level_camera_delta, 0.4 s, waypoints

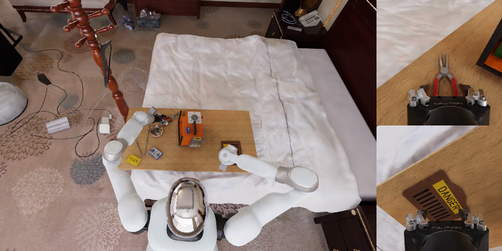R 306 1205 543, 25 86 43, -86 0 51, 69. L -130 1280 871, 56 69 45, 63 0 -78, 68. Camera 1411, 2 84 54, 100 -2 0

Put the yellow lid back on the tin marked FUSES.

R500500500500500500501 L501501499499500500504
